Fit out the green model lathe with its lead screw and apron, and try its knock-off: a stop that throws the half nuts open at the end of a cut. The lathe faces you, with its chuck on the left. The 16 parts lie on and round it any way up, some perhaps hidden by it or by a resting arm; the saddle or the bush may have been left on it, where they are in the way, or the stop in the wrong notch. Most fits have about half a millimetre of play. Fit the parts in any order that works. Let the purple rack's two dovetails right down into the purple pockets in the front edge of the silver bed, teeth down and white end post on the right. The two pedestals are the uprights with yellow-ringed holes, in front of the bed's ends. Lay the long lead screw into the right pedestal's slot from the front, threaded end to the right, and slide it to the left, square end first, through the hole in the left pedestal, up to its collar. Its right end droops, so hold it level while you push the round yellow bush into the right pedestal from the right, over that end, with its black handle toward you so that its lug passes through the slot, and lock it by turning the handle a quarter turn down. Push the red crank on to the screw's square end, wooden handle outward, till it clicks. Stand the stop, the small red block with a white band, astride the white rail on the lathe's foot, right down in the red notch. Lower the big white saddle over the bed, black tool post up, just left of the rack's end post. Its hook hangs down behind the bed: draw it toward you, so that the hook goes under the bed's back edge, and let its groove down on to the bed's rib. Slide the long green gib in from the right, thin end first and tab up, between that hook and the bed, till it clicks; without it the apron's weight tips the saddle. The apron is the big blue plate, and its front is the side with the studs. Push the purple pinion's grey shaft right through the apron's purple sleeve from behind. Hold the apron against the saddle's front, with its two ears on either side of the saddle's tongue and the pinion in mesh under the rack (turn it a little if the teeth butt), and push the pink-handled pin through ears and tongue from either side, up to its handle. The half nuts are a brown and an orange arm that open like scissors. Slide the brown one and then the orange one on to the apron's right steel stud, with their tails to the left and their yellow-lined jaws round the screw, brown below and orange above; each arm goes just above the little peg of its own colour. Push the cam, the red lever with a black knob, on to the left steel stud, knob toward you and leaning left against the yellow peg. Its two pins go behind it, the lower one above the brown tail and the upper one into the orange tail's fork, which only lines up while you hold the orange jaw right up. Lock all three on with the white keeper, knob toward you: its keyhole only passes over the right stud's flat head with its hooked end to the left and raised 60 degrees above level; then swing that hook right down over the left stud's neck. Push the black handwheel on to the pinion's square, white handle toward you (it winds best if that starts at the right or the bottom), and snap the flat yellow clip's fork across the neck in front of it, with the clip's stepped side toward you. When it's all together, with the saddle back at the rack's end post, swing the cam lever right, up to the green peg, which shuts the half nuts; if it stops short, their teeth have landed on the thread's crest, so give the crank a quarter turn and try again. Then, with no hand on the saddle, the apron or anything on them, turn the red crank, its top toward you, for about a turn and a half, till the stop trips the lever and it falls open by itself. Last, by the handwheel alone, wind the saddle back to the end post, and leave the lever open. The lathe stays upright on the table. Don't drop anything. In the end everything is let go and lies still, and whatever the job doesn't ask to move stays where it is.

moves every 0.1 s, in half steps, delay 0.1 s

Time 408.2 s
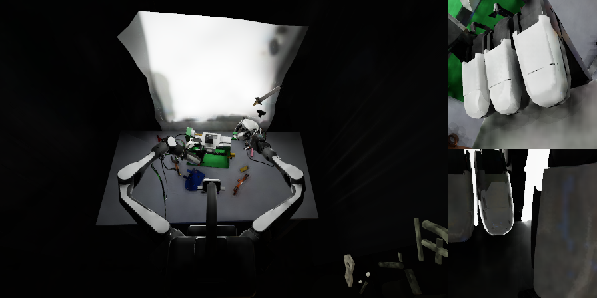C560 R523790445406533511489504401013 L474793427507557582551569448000

R510500503 L516496501
R510500503 L516496501
R510500503 L516496501
R510500503 L516496501
R508500503 L516496501
R506500502 L516496501
R504500500 L516496501
L516496501
R504500500 L516496501
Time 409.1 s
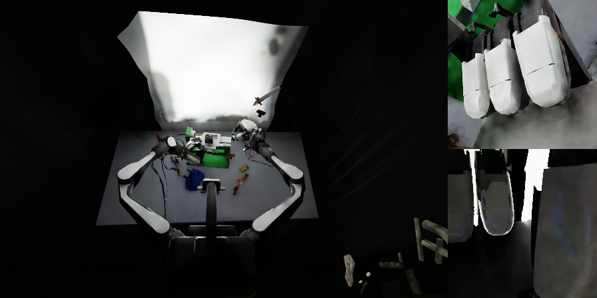C560 R523790445406533511489503401012 L474793427507557582551569448000

R490502503498502498492 L516496501
R475504508496504498492 L516496501
R461500507 L516496501
R450500502 L516496501
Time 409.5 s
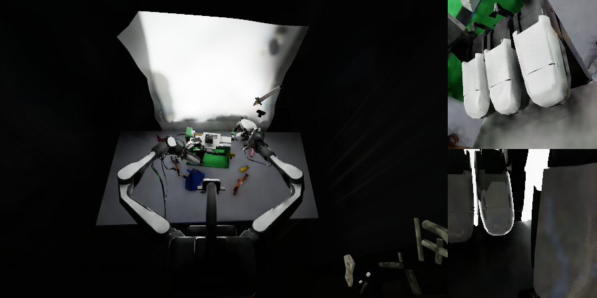C560 R520790446407534512487501401012 L474793427507557582551569448000

R452500502 L516496501
R452500504 L516496501
R464500501 L516496501
R464500499502500500492 L516496501
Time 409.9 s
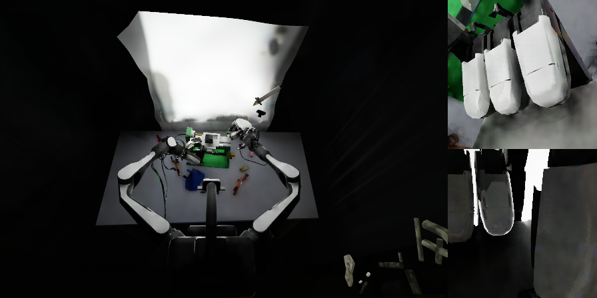C560 R516790447407535513486501401012 L474793427507557582551569448000

R460500501 L516494501
R456500499 L514496499
R452500494 L514496499
R448500492498494504492 L512496499
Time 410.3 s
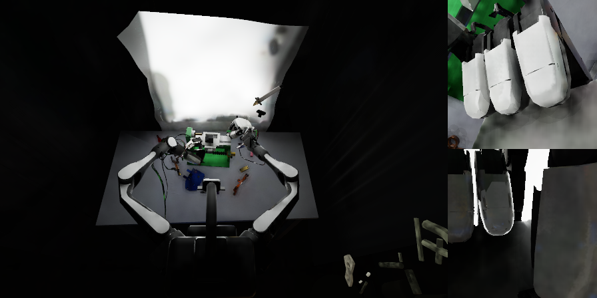C560 R515790449409537516484503401012 L477792427508556583552569449000

R448500492498494504492
R445500490498494506492 L494500498
R441500489498494506492 L494500498
R441500489498492506492 L496500498
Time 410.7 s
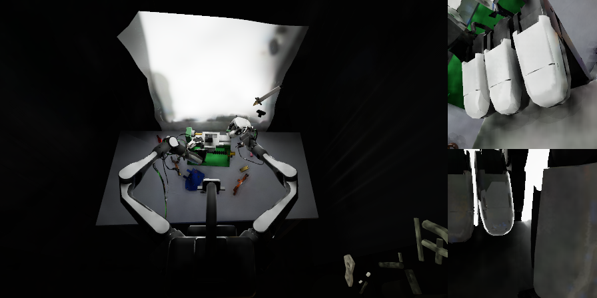C560 R514790450409538518482504402012 L477792428508555583552569449000

R443500487497492508492
R445500484497492508492
R447500484497492508492
R449500484498492506492
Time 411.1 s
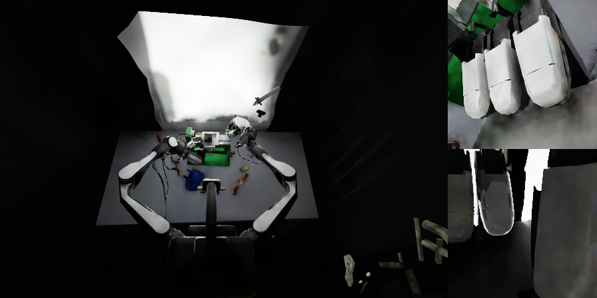C560 R513790451409538518482505402012 L476792428507555583552569449000

R453500482496492506492 L506500498
R455500482496492506492 L508500499
R459500485498492506492 L506500498
R459500485498492506492 L506500496
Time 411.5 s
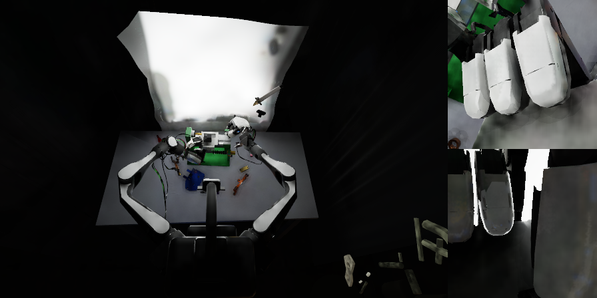C560 R512790451409538518482505402012 L475792428507556583552569449000

R461500485498494506492 L506500498
R463500485496494506492 L506500498
R463500485496492506492 L506500498
R463500485498492506492 L504500498
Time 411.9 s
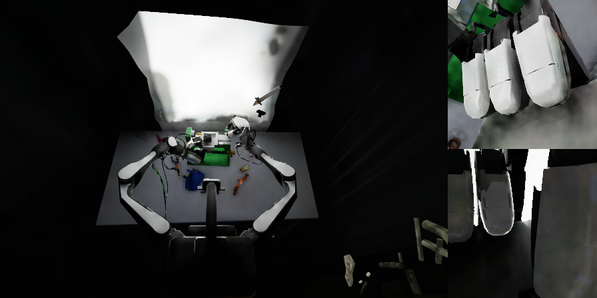C560 R512790451409537518482505402012 L475792428507556583552569449000

R463500485498492506492 L504500498
R463500485496494504492 L504500498
R463500485496494504492 L504500498
R463500485498492506492 L504500498
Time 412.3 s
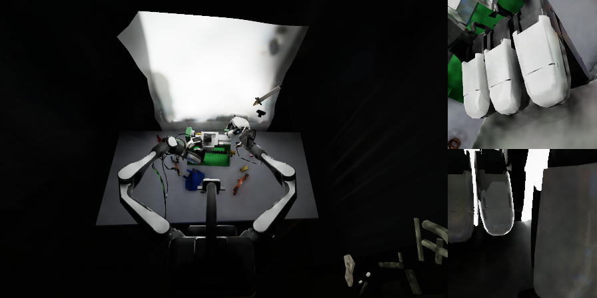C560 R512790451409537518482504402012 L475792428507556583552569449000

R463500485498492506492 L504500498
R463500485496494504492 L504500498
R463500485496494504492 L504500498
R463500485498492506492 L504500498
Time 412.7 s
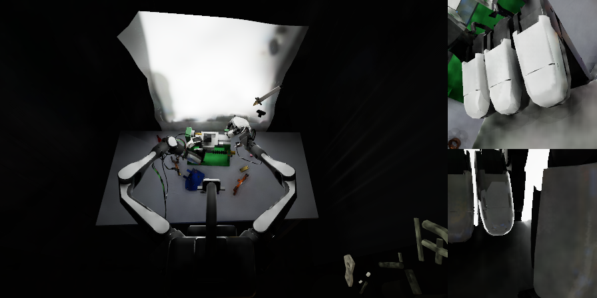C560 R512790451409537518482504402012 L475792428507556583552569449000

R463500485498492506492 L504500498
R463500485496492506492 L504500498
R463500485496492504492 L504500498
R463500485496492504492 L504500498
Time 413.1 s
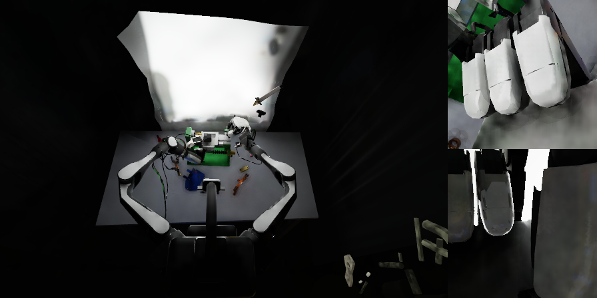C560 R512790451409537518482505402012 L475792428507556583552569449000

R463500485498492506492 L504500498
R463500485498492506492 L504500498
R465500485496494504492 L504500498
R463500483496494504492 L504500498
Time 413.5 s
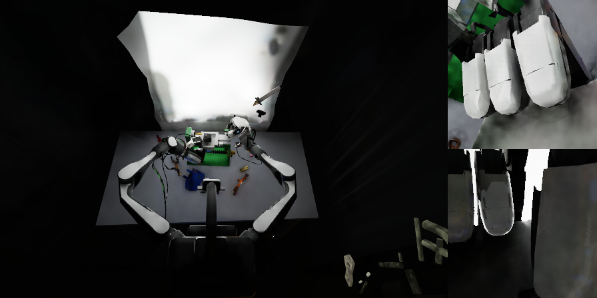C560 R512790451409537518482505402012 L475792428507556583552569449000

R463500483498492506492 L504500498
R465500485498492506492 L504500498
R465500485496492504492 L504500498
R465500485496494504492 L504500498
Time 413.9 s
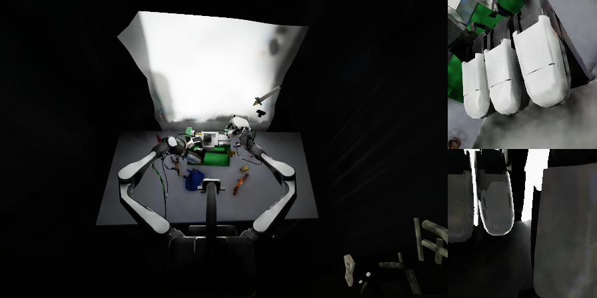C560 R511790450409537518483504402012 L476792428507555583552569449000

R471500486498494504492
R495504492
R508506499 L496500500
R510506501 L494500500
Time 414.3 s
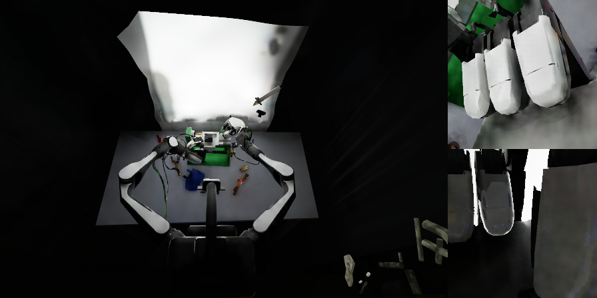C560 R506789449407534515486504401013 L477792428508555583552569449000

R510506501 L496500500
R510504501 L496500500
R508502501 L496500500
R508502501 L496500500
R508500503
R506500502 L496500502
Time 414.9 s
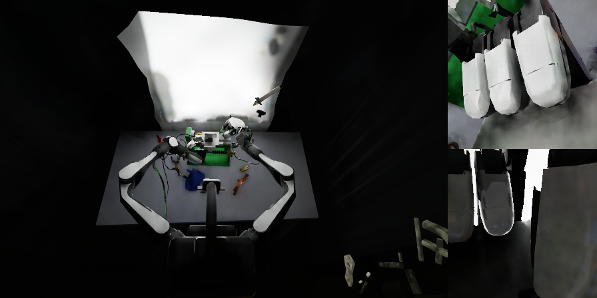C560 R506789449407534514486503401013 L477792427508556583552569449000

R506500502 L496502502
R506500502 L496500502
R504500502 L496500502
L496502502
L496502502
L496502502
R502500506 L496500502
R501500512
R501500512
R501498510
R503498508
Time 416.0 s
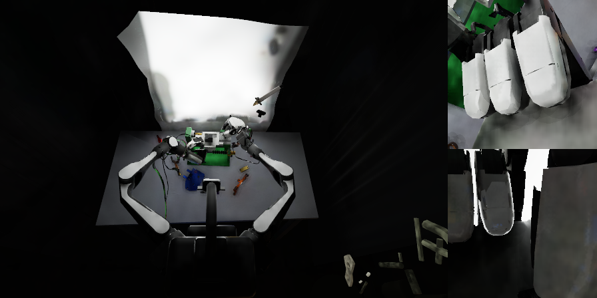C560 R505789449407533513487501401013 L477792427508556583552568449000

R503498508
R503498508
R503498508
R505498508
R508498507
R508498505
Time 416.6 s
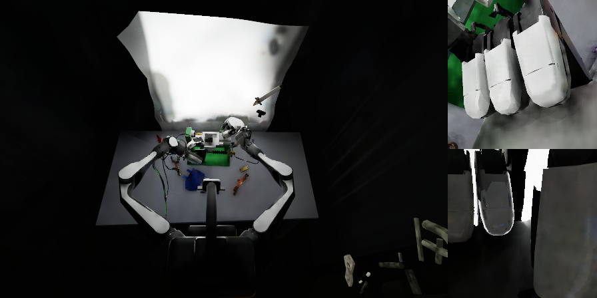C560 R504789449407533513487502401013 L477792427508556583552568449000

R508498505
R508498505
R506498502
R504500502
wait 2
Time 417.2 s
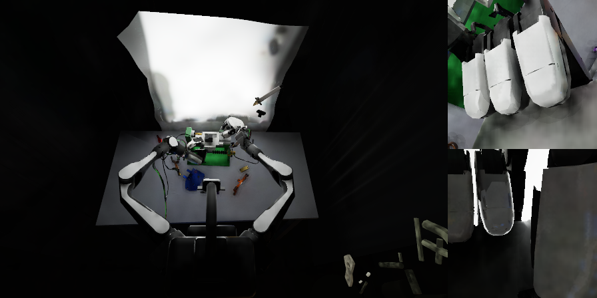C560 R504789449407533513487502401013 L477792427508556583552568449000

R502500500500500502519
R502500500500500502519
R502500500500500500514
R500498500500500500508
R498498500500500502506
